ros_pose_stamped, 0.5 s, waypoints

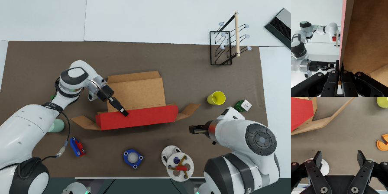R 422 -262 201, 4 1 -100, 10 -100 0, 74. L 482 90 170, -69 -72 0, -2 3 -100, 4. Camera 458 11 882, 15 -2 -99, 1 -100 2
right_pose: {position: {x: 0.4225, y: -0.2618, z: 0.2005}, orientation: {x: -0.999, y: -0.050, z: -0.019, w: 0.002}}
right_gripper: {position: 0.0740}
left_pose: {position: {x: 0.4816, y: 0.0897, z: 0.1698}, orientation: {x: -0.252, y: -0.662, z: 0.649, w: 0.276}}
left_gripper: {position: 0.0041}

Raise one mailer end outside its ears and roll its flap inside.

right_pose: {position: {x: 0.4228, y: -0.2615, z: 0.2012}, orientation: {x: -0.999, y: -0.051, z: -0.018, w: 0.002}}
right_gripper: {position: 0.0737}
left_pose: {position: {x: 0.4962, y: 0.0889, z: 0.1658}, orientation: {x: -0.258, y: -0.659, z: 0.657, w: 0.259}}
left_gripper: {position: 0.0003}
